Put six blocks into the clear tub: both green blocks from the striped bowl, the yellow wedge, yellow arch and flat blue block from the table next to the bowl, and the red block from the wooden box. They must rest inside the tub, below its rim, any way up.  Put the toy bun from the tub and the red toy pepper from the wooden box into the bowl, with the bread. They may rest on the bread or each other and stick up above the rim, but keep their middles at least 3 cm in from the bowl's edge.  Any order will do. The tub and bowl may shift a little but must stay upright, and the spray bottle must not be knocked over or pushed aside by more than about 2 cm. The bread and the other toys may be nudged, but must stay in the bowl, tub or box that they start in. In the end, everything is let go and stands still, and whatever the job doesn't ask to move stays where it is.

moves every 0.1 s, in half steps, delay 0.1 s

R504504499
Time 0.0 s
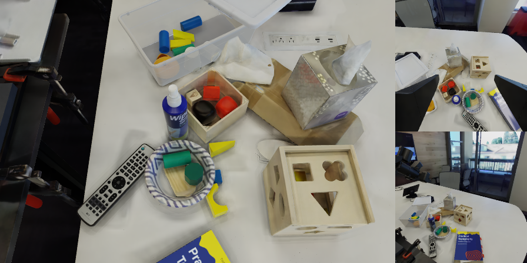C563 R487533316579561506508500400086

R514518497499502507500
R531538494499504516500
R544562489500504523500
R553582485501506528500
R558602480501508534500
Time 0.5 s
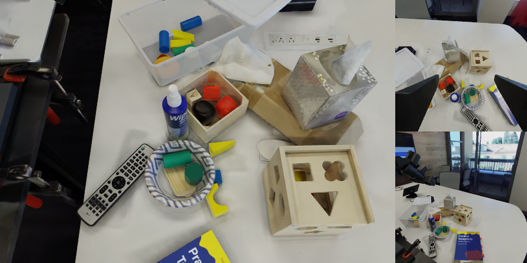C563 R494543314572570504505501400086

R558620478501508540500
R555636472502508541500
R547650468502510544500
R536660468502510544500
R522666468504510545500
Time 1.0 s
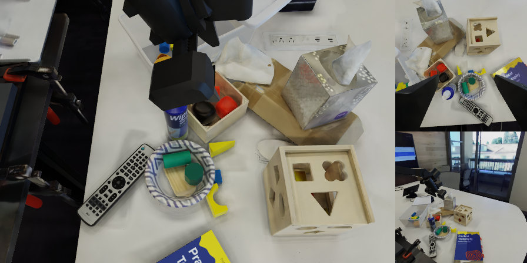C563 R506576308543590501497502400086

R508668469504510545500
R495664468504510542500
R482656472504508540500
R474640475504508537500
R471620481503508531500
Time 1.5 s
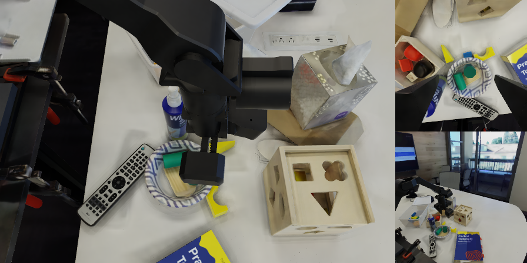C563 R505617300507600501489502401086

R470598485503506525500
R476572491505504518500
R484542493503504511500
R496514496
hold
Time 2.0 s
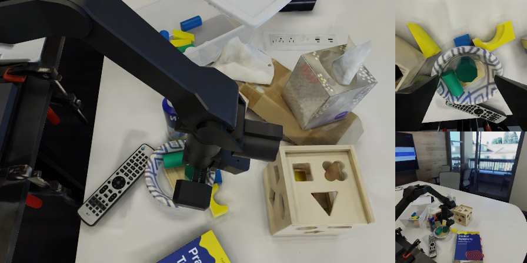C563 R499636298490599504484502401086

hold
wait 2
R500510500504498501494
R501524499506494503494
R503528497507494504489
R501526499504496501489
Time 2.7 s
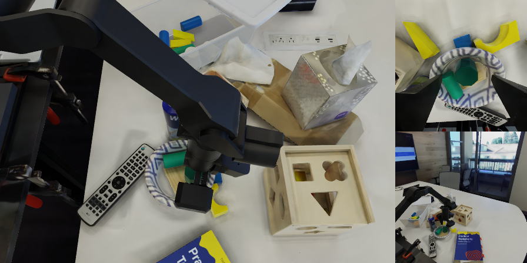C563 R499639298488599506486505401077

R501524501503498500489
R496524501501500501492
R497522503500500500490
R497512503500500500489
R499504501500500500489
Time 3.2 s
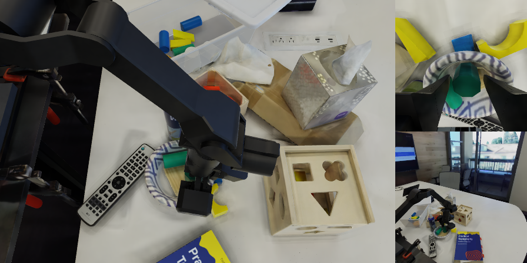C563 R499645298488599508487506401051

R500500500500500500489
R501500499500500500489
R500500500500500500494
R500500500500500500489
R501500501500500500489
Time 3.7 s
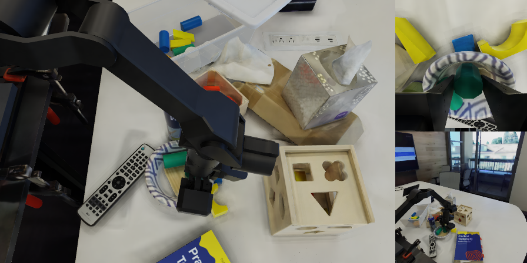C563 R499645298488599508487506401037

R500500500500500500494
R500500500500500500489
R500500500500500500494
R500500500500500500494
R500488500500500500494
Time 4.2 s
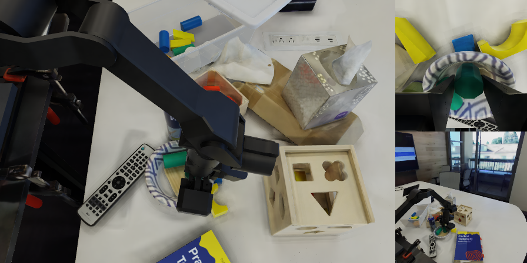C563 R499645298488599508487506401035

R500476500500500500505
R500468500
R499482499
R500482500
R500474500
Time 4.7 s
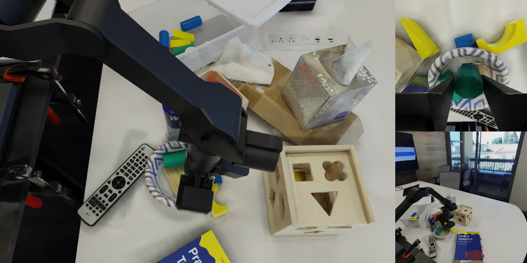C563 R498640298487599508487506401036

R500468500
R499470501
R500480500
R501492499
hold
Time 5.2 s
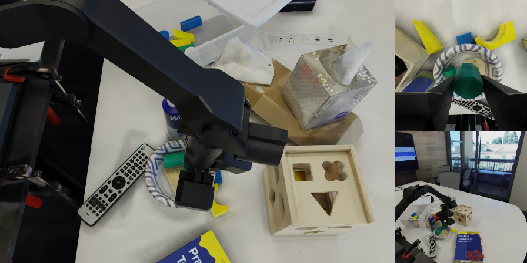C563 R498634298487599508487506401036

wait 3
R502480510500494497500
R502428538499476496500
R496364574497456492500
R481322595496442487500
R459318594496440487500
